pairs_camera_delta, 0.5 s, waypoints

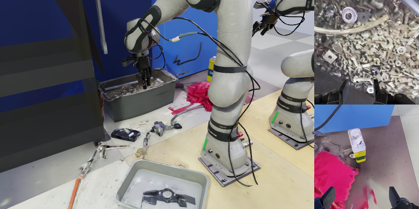R 563 -391 1229, -19 50 84, 89 -27 36, 89. L -58 -105 1212, 16 87 47, 43 -49 76, 45. Camera 724, 0 -84 -54

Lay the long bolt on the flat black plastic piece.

L: position x=+1 y=+20 z=+14 rotation rx=+0.1 ry=-0.1 rz=+0.1 grip=+1
